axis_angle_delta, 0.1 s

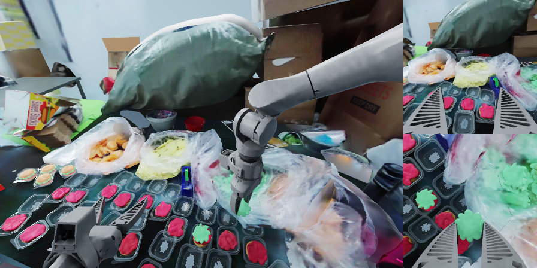R 399 -111 130, 3 -5 -100, 65 -76 6, 55. L 348 262 223, 94 0 -34, 0 -100 0, 119. Base. Camera 47 26 659, 84 1 -54, 1 -100 0

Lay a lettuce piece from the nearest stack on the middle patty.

right position: -2.1 1.3 -0.9; rotation: 0.42 0.05 0.91 4.2; gripper: 5.2
left position: 0.0 0.0 0.0; gripper: 11.9
base: 0.0 0.0 0.0
